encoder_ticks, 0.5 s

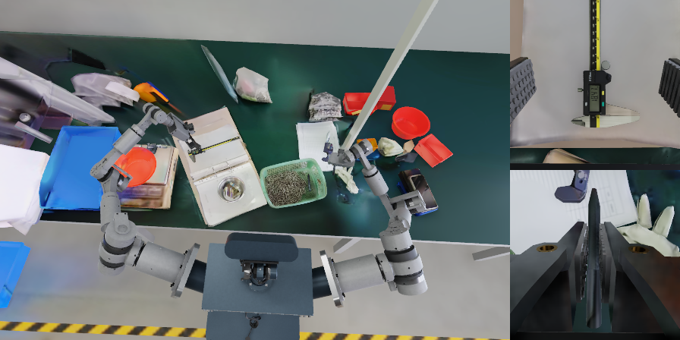R joints -61 69 84 -113 28 110 45, 535 -350 130, 41 -11 -91, -19 -98 4, 7. L joints 28 61 -53 -67 -78 78 27, 609 326 155, 18 -37 -91, -89 -45 1, 79. Camera -131 14 1319, 45 1 -89, 5 -100 1
1351,2834,3008,766,2363,3303,2558,7,2366,2738,1451,1287,1159,2939,2354,79

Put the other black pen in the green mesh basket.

1459,2972,2809,762,2243,3390,2569,0,2366,2738,1451,1287,1159,2939,2354,80
